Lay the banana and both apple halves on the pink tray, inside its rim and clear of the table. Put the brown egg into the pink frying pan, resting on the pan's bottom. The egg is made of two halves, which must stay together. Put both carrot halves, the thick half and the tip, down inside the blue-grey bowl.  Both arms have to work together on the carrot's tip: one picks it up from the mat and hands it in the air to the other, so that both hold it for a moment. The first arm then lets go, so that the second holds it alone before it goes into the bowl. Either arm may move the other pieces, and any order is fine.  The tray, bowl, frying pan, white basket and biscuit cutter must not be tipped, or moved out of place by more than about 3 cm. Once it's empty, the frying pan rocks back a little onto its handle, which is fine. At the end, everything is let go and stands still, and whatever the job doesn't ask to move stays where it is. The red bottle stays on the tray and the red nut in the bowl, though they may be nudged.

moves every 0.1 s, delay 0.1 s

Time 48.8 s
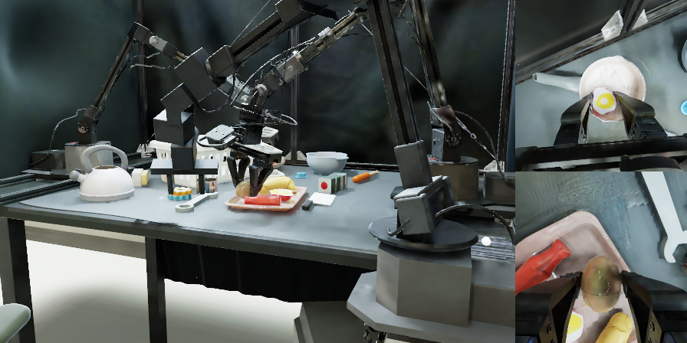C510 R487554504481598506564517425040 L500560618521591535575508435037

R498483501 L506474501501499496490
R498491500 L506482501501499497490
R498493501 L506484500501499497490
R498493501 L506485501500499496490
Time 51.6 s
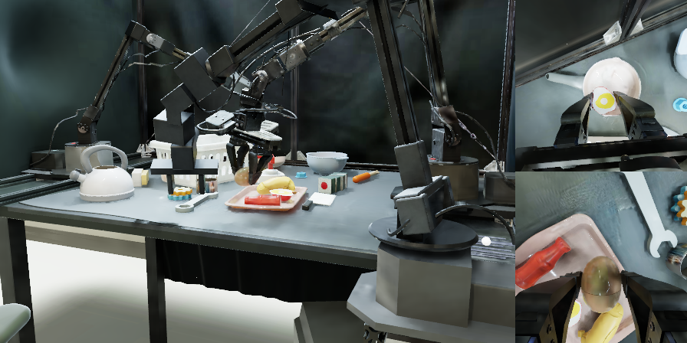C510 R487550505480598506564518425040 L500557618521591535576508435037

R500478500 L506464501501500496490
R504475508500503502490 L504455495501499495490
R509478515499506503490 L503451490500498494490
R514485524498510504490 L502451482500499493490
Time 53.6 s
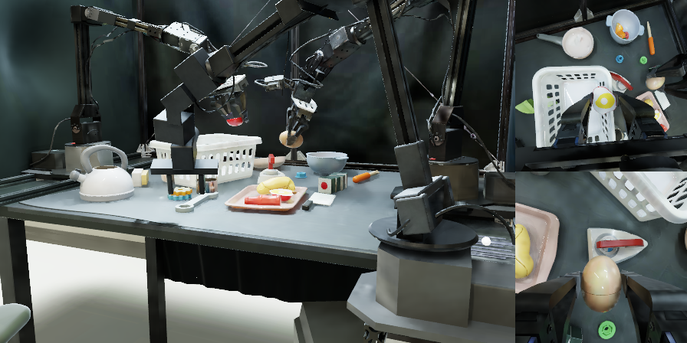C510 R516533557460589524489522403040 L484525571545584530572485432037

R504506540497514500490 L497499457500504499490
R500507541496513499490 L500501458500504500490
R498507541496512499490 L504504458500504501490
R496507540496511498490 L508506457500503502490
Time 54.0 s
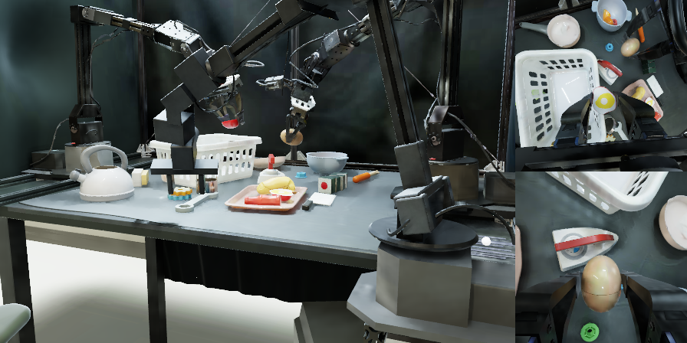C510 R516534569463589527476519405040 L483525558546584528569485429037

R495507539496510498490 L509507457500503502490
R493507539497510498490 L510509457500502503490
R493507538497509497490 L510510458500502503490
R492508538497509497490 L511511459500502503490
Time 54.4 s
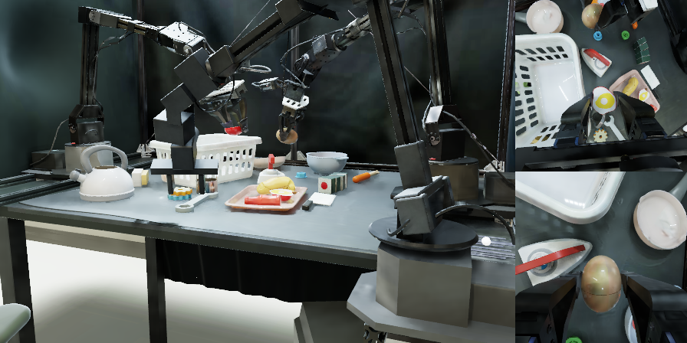C510 R514534583468591528465516408040 L486529545544586527567489427037

R491509537497508498490 L511512459500501503490
R491510537497508498490 L511513459500501504490
R492511537497508498490 L511512459500501504490
R491511536497508498490 L511512460500500503490
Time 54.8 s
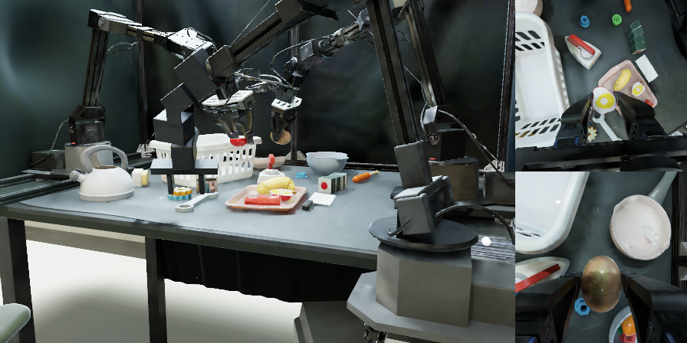C510 R510537597473592528456514411040 L490536530539588527567494426037

R490511535497507498490 L511513460500500503490
R490512535497507498490 L511513459500500503490
R489513535497507497490 L510513459501500503490
R489514534498506498490 L509514461501500503490
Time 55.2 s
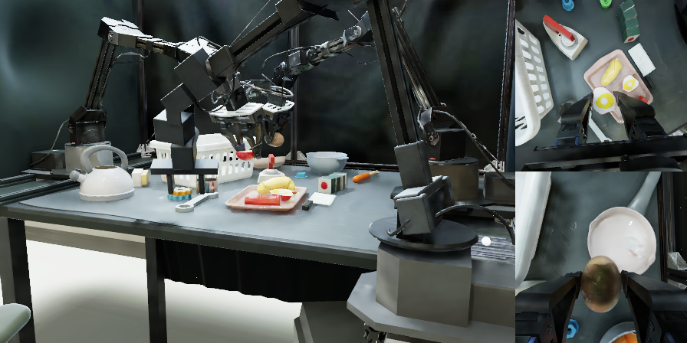C510 R506540608477594526450512414040 L494542519534589528567498426037

R490514532498506498490 L509515462501500503490
R492516528499505498490 L508515467
R494519524499505498490 L507517472500500502490
R497524516499504499490 L504519481
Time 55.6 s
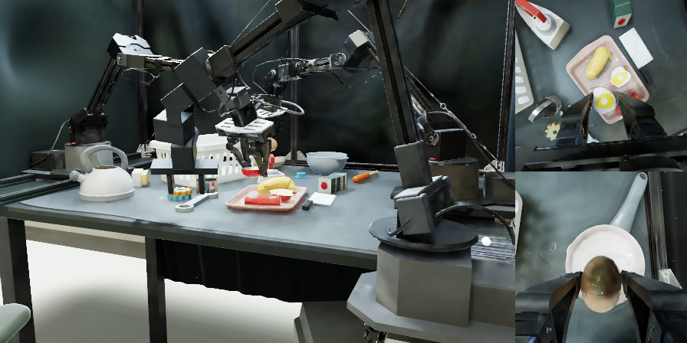C510 R502545618481595525446511417040 L497550508530590530567502426037

R500529507 L502522489
R502525504 L501517494
R502521502 L500512495
R502515501 L499507498
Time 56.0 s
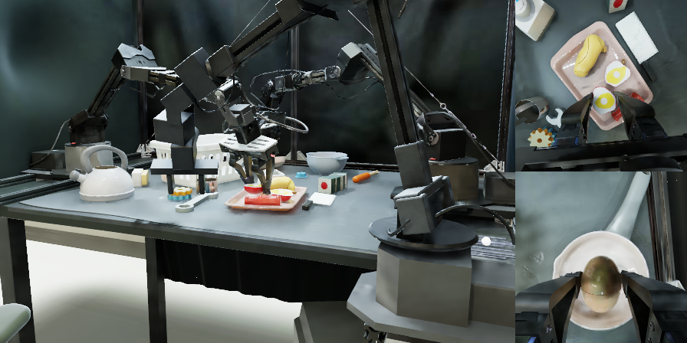C510 R501554621482595525444511418040 L498559505529591530567503426037

R503511501 L499503498
R503507501500501500514 L499499498500500499517
R503505500500501500512 L499497498500500499517
R503503501500501500510 L499497498500499499514
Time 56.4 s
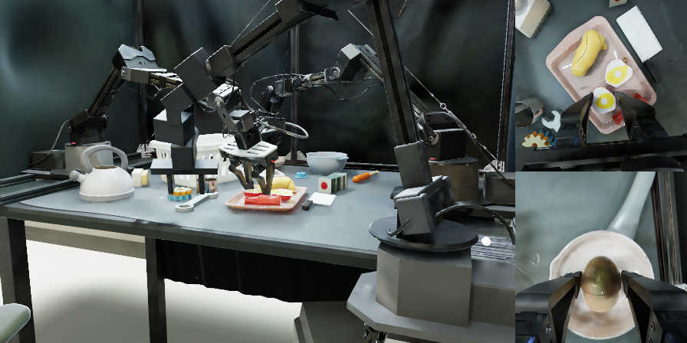C510 R501556621482595525444511418045 L498561505529591530567503426045

R503501501 L499497498
L499496498
L499495498
L499494497
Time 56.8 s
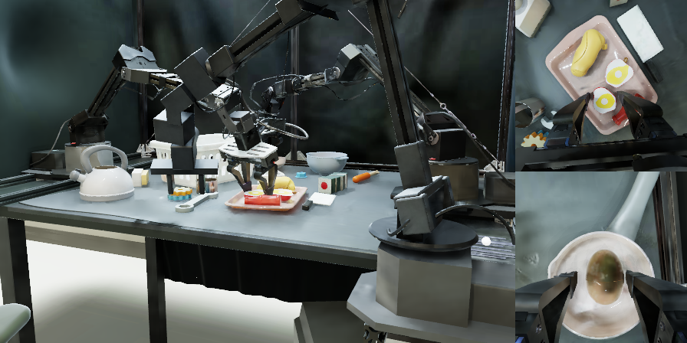C510 R501557621482595525444511418051 L498562505529591530567503426053

R502499500 L499494497
R502497500 L498491497
R501487499 L497483495
R501478498 L496475494
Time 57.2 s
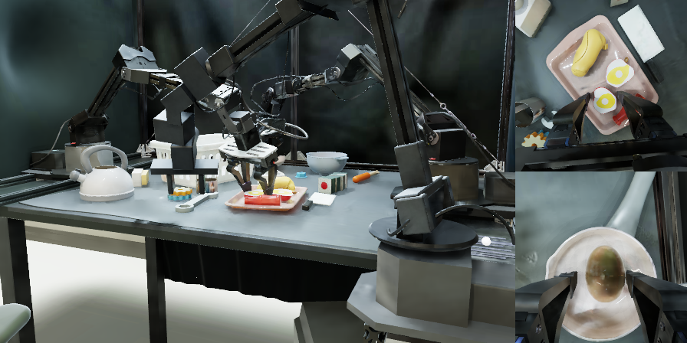C510 R502557621482595525444511418051 L498562505529591531567504426053

R501464496 L495462490
R501454495 L495451488498501498500
R504447490 L490442494498501497500
R509444485 L484437502497500496500
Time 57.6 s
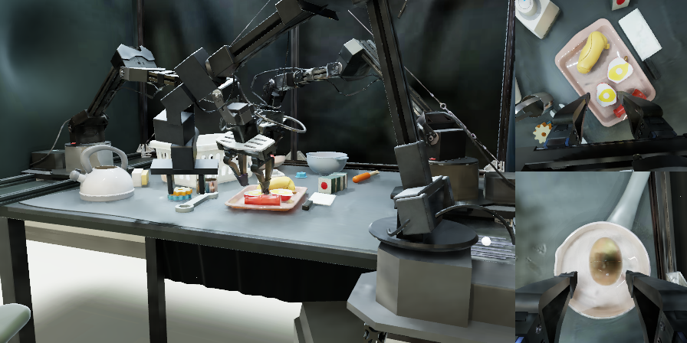C510 R504549618483596524444510418051 L495555505527591533567506426053

R515447477 L477438509497500496500
R519453471 L471444516498500497500
R513469480 L479461511
R505483491 L489475503
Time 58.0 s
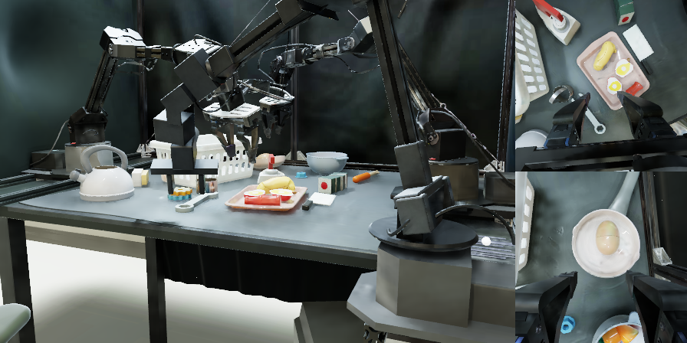C510 R509532610482595525444511418051 L487538509529591531567505426053

R501494497 L496486499
R500495499 L498487498
R500494500 L498487498
R500493500 L498487498
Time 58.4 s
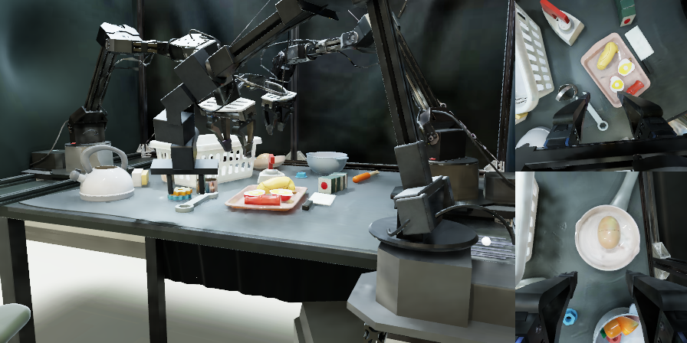C510 R510533610482595525444511418051 L487538509528591532567505426053

R500493500 L499486497
R499493500 L499486497
R499493500 L499486497
R499493500 L499486497
R499493500 L499486497
R499493500 L498488498
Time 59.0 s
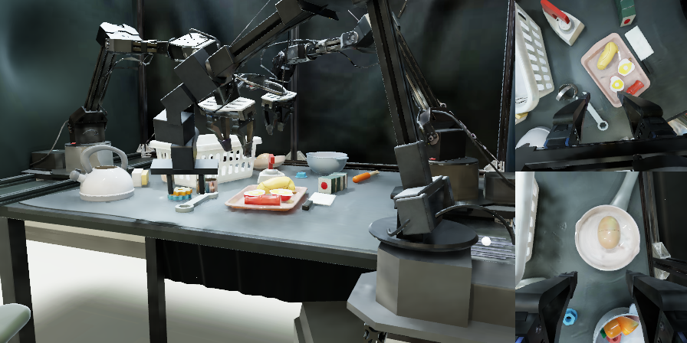C510 R510532610482595525444511418051 L486537509529590531567504426053

R499494499 L499491499
R500496500 L500495500
hold
hold
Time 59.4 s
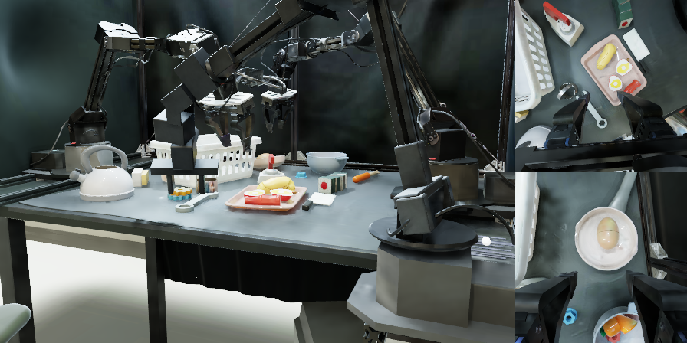C510 R510531610482595526444511418051 L486535509530590530567503426053

hold
hold
hold
hold
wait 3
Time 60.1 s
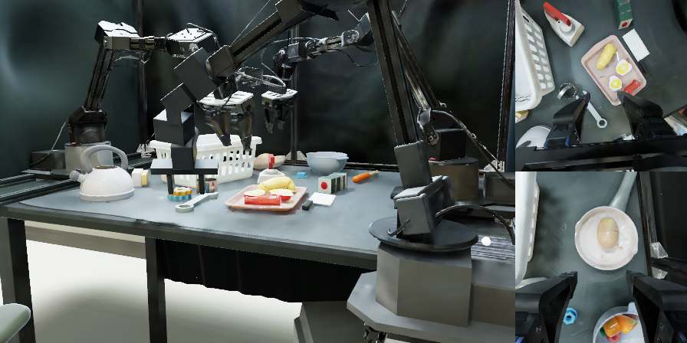C510 R510531610482595526444511418051 L486535509530590530567502426053

hold
hold
hold
hold
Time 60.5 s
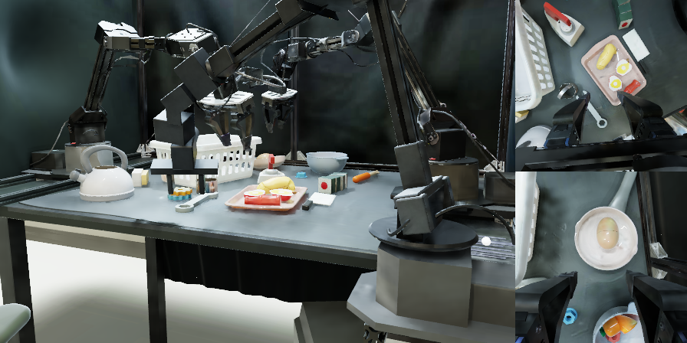C510 R510531610482595526444511418051 L486535509530590530567503426053

done
